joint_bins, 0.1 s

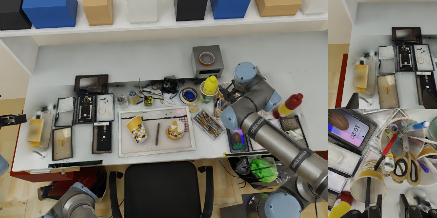R joints -60 -89 -113 -68 69 -90, 511 -415 205, 18 -30 -94, 86 50 0, 28. L joints -44 -52 -110 -85 70 41, 373 508 440, 50 2 -86, 0 -100 -2, 88. Camera 5 8 1220, 41 -4 -91, -9 -100 0

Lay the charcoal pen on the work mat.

119 127 124 136 127 118 82 128 128 128 128 128 128 255
